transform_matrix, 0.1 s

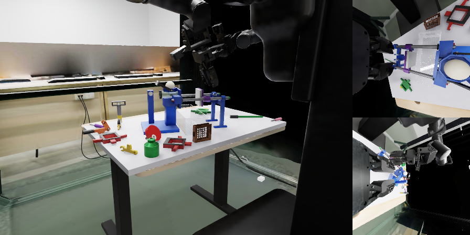R 487 -100 289, -19 93 -32, 98 15 -13, 22. L 338 -21 187, -6 -38 -92, 96 -27 6, 31. Camera -407 690 313, 79 -55 -26, -57 -82 0
right matrix: 0.073 0.980 -0.185 0.487 0.343 0.150 0.927 -0.100 0.937 -0.131 -0.325 0.289; gripper: 0.022
left matrix: 0.272 0.961 -0.055 0.338 0.882 -0.272 -0.384 -0.021 -0.384 0.056 -0.922 0.187; gripper: 0.031

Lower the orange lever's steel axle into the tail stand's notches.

right matrix: 0.074 0.980 -0.185 0.487 0.344 0.149 0.927 -0.100 0.936 -0.132 -0.326 0.288; gripper: 0.023
left matrix: 0.167 0.986 -0.019 0.330 0.851 -0.154 -0.503 -0.010 -0.499 0.068 -0.864 0.188; gripper: 0.030
